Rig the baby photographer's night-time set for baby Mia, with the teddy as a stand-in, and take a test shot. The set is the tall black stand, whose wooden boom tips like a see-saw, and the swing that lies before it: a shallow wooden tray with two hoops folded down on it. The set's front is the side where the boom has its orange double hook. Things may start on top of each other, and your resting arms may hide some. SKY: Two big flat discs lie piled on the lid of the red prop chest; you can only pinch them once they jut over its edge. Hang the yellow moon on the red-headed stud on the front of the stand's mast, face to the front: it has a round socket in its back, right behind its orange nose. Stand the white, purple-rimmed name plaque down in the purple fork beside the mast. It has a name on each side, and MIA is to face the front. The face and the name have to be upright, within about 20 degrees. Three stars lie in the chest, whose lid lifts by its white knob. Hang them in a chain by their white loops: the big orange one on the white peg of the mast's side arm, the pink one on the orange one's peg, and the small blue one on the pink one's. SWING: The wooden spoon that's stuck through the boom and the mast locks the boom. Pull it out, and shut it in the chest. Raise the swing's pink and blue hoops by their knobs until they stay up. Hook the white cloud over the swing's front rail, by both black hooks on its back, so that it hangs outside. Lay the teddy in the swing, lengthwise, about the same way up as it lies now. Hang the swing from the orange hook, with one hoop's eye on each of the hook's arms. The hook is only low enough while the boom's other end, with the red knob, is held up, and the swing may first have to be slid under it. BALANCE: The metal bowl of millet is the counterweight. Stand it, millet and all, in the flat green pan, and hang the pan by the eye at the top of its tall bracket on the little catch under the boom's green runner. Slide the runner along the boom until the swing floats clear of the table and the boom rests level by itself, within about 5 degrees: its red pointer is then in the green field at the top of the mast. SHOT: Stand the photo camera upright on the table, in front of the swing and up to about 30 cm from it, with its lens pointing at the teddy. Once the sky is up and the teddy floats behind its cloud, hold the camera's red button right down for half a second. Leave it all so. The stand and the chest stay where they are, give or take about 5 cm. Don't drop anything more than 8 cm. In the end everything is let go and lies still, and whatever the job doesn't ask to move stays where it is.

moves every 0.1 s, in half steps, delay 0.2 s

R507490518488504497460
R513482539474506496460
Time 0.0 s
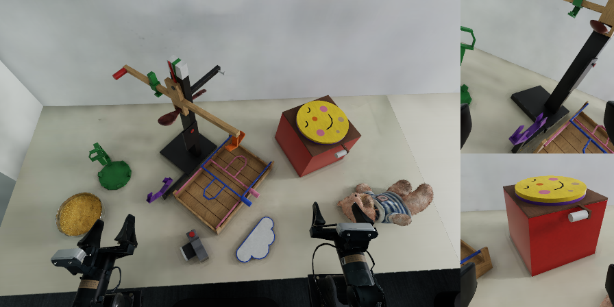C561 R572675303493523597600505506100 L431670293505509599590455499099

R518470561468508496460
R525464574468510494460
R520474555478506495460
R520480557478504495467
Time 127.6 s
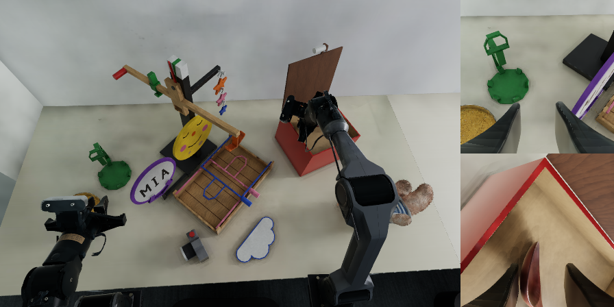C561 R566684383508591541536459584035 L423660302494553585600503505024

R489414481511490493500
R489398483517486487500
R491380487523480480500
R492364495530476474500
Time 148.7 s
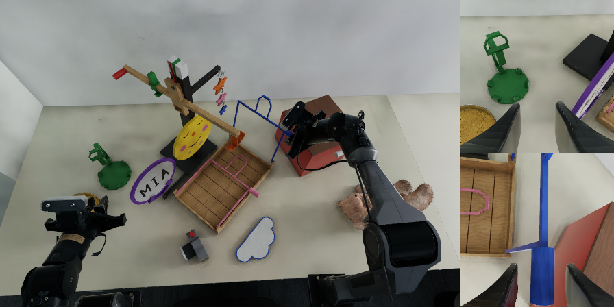C561 R549669358467586539560488579035 L423660302494553585600503506024

hold
R507474488
R514450475
R519440451502500500505
R520434433504502500505
R516450441
R509482432500502502500
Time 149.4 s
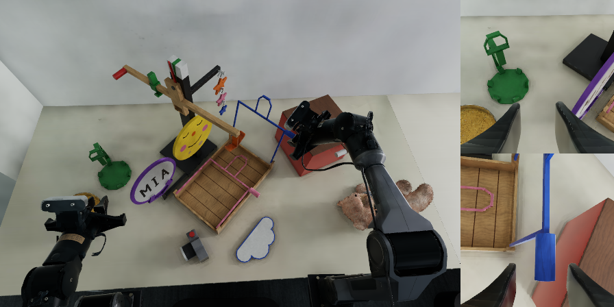C561 R551664353466586539560488579039 L423660302494553585600503506024

R501506422498502504500
R499512420
R484526435499502508500
R473540450499500510500
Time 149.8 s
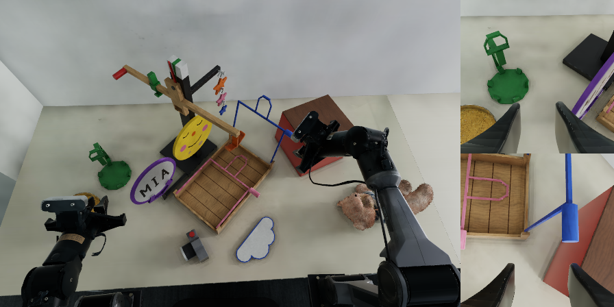C561 R552661342466585539561488579040 L423660302494553585600503506024

R467548460497498510500
R460554469497496510500
R456558475497496508500
R457558481497496508500
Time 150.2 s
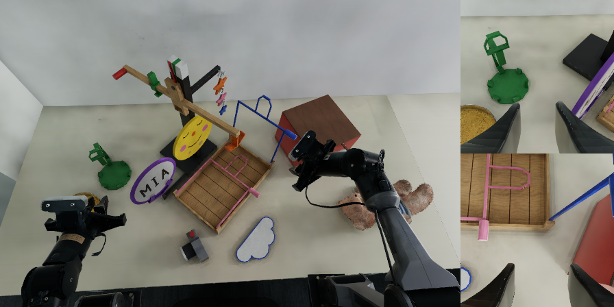C561 R549669333462585537562494578040 L423660302494553585600503506024

R455562485497496508500
R455568487496498506500
R457568489494498506500
R457568487494498504500
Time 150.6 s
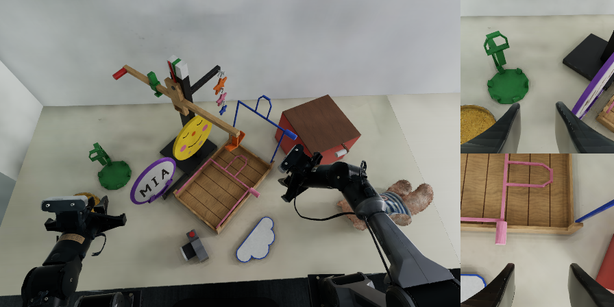C561 R543680329458584534560498580040 L423660302494553585600503506024

R459564489
R461558489496500502500
R468544492
R474536492496500502500
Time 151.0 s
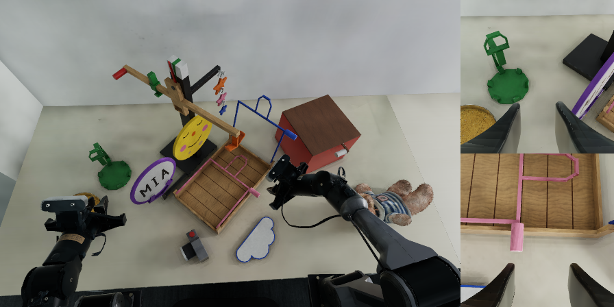C561 R536691327457585530560502580040 L423660302494553585600503506024

R478530493
R482526493
R484522493
R486518493498500500500
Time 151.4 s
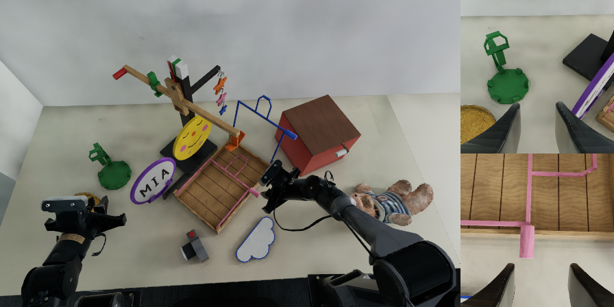C561 R532698326456585529560504580040 L423660302494553585600503506024

R486516493
R486516493
R486518493
R490514493498498498500
